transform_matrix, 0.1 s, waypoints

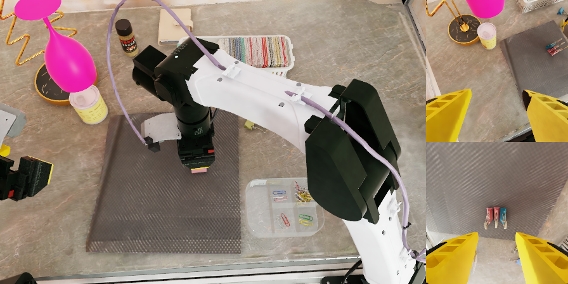R 285 11 85, 0 -1 -100, 100 8 0, 57. L 235 304 166, 52 -25 -82, -42 -91 1, 80. Camera -21 -11 703, 45 -1 -89, -5 -100 -1
right matrix: -0.079 0.997 0.000 0.285 0.997 0.079 -0.013 0.011 -0.012 -0.001 -1.000 0.085; gripper: 0.057
left matrix: 0.744 -0.420 0.519 0.235 -0.340 -0.907 -0.247 0.304 0.575 0.007 -0.818 0.166; gripper: 0.080

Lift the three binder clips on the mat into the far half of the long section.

right matrix: -0.085 0.996 0.004 0.283 0.996 0.085 -0.009 0.015 -0.010 0.003 -1.000 0.061; gripper: 0.056
left matrix: 0.744 -0.425 0.516 0.234 -0.344 -0.905 -0.249 0.304 0.573 0.008 -0.819 0.165
